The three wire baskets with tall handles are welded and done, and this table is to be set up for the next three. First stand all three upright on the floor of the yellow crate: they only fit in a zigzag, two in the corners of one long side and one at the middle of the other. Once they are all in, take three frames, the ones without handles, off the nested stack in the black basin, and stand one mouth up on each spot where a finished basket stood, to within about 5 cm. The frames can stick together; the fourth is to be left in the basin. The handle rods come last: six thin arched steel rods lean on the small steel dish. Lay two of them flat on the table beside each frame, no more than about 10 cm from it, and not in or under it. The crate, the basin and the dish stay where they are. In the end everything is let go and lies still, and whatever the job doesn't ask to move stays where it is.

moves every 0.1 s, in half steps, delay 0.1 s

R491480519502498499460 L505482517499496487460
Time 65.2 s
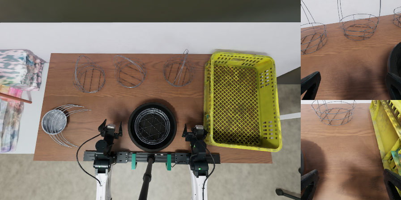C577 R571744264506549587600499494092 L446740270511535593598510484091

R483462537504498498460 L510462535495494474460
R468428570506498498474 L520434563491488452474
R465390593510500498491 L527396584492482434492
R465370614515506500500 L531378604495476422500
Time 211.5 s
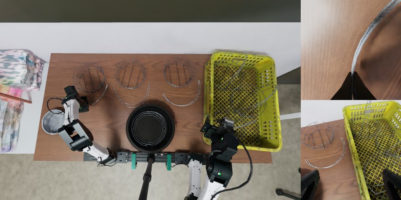C577 R586692266525559577595499469090 L392771296492600505486494599001

L513556469484494494499
L512554467484494494499
L512554467482494494499
L514552466482496494499
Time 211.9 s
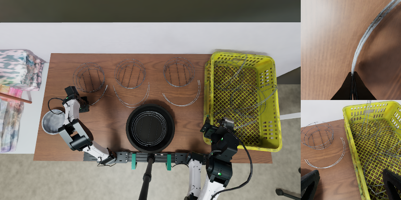C577 R586692266525559577595499469090 L392772295492600505485494599001

L512552467482496494499
L510542472487496495499
L505524485492498497499
L500508496497498499514
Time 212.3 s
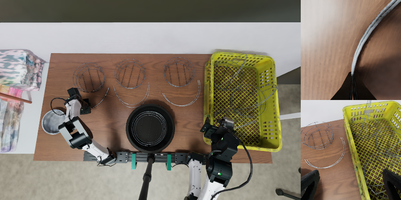C577 R586692266525559577595499469090 L393777292495600499483500599003

L500506496497500499514
L500506496497500499510
L502506495
L502506495
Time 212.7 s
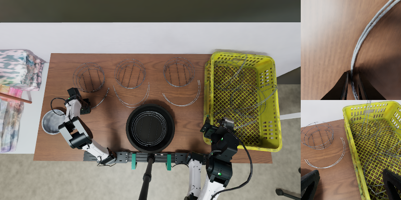C577 R586692266525559577595499469090 L393777292494600499483500599014

L502506495
L502506495
L502506495
L503506497
L501506497
L501506497
L492488482500498500500
L486472467503494501500
L486468462503494503500
L488466466506496504500
L495462472506500504500
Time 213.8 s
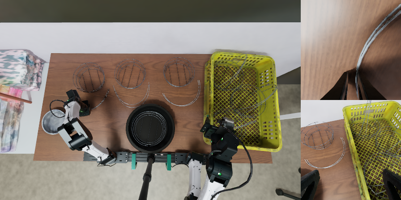C577 R586692266525559577595499469090 L392777287495600497480502598014

L499458472506502504500
L502454490506504504500
L508450508505508502500
L507414512506508504500
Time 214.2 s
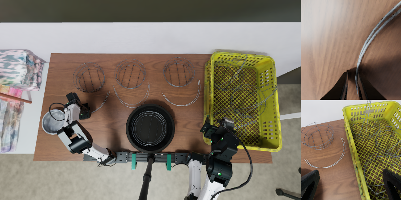C577 R586692266525559577595499469090 L395776282497600493480506598014

L500374515511506506500
L492332527520506511540
L491312530525506513540
L494326522523504514540
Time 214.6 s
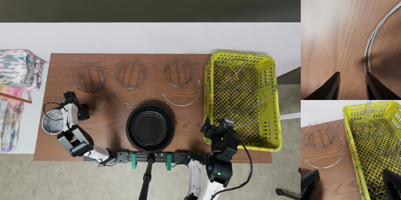C577 R586692266525559577595499469090 L397759279500599489481511598054

L498346516521504513537
L498382516519504509525
L498406516519504509507
L498432516516504508500
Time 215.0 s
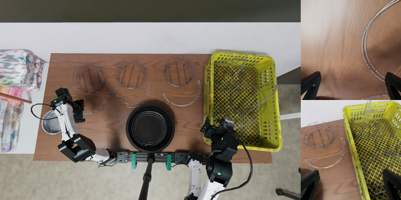C577 R586692266525559577595499469090 L397744279498600491481508598090

L497444514516504508500
L498450516516504508500
L497452514516504508500
L497452514516504508500
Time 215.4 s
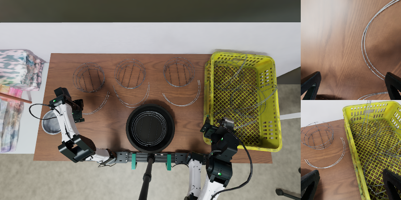C577 R586692266525559577595499469090 L397743279498600492481508598090

L497452514516504508500
L499458513514504507500
L501474508508504503500
L502492504
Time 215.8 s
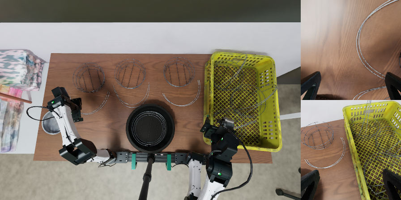C577 R586692266525559577595499469090 L397737281494600498482501598090

hold
hold
hold
hold
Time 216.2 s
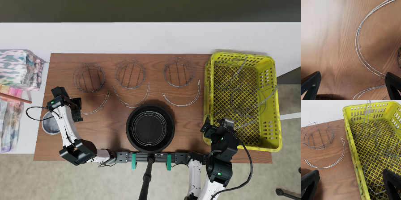C577 R586692266525559577595499469090 L397737281494600498483501599090

hold
hold
hold
hold
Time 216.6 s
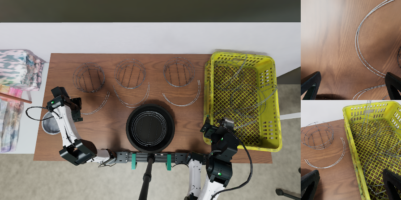C577 R586692266525559577595499469090 L397737281494600498483501599090

hold
hold
hold
hold
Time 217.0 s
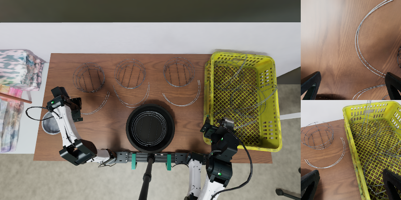C577 R586692266525559577595499469090 L397737281494600498483501599090

hold
hold
hold
hold
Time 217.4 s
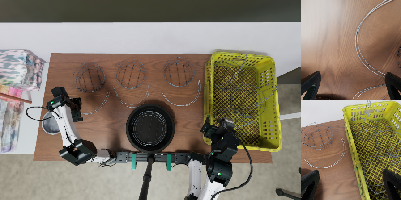C577 R586692266525559577595499469090 L397737281494600498483501599090

done
